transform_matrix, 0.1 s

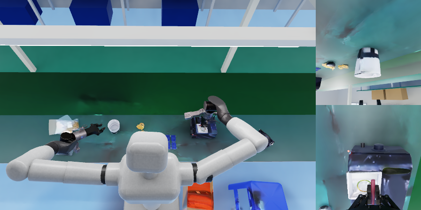R 393 -362 122, 0 1 -100, 100 -1 0, 8. L 366 332 162, 58 -58 -57, 70 71 0, 28. Camera -193 -18 1322, 53 -2 -85, -2 -100 2
right matrix: 0.006 1.000 -0.003 0.393 1.000 -0.006 0.008 -0.362 0.008 -0.003 -1.000 0.122; gripper: 0.008
left matrix: -0.406 0.705 0.582 0.366 0.405 0.710 -0.577 0.332 -0.819 0.001 -0.574 0.162; gripper: 0.028

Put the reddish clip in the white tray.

right matrix: 0.007 1.000 -0.002 0.393 1.000 -0.007 0.000 -0.363 0.000 -0.002 -1.000 0.120; gripper: 0.020
left matrix: -0.406 0.706 0.581 0.366 0.406 0.709 -0.577 0.332 -0.819 0.001 -0.574 0.162
